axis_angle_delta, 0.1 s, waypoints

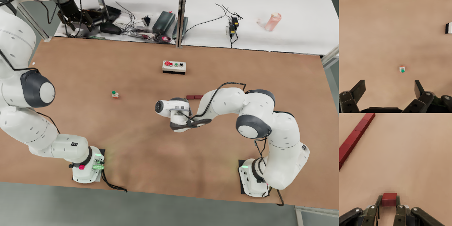R 330 -98 26, 20 -54 -82, -93 -36 0, 28. L 584 515 483, 0 -8 -100, -3 -100 8, 88. Camera -141 14 1178, 39 1 -92, 8 -100 2

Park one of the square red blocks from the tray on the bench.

right position: 0.0 0.0 0.0; rotation: -0.81 0.33 0.49 0.2; gripper: 3.6
